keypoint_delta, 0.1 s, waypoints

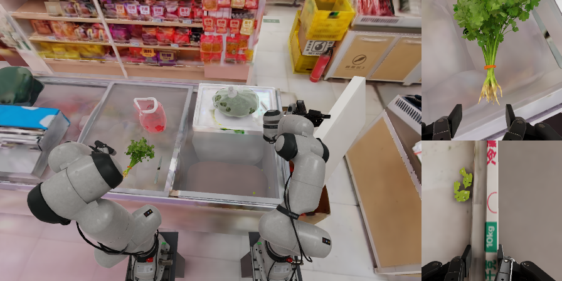R 619 899 728, 79 -46 -40, -49 -87 4, 37. L -551 1087 536, 13 97 23, 87 0 -50, 61. Camera 1255, 0 83 55, 100 1 0

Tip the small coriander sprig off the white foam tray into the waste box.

R497502500482467502518531500 L500499500504500497496501502
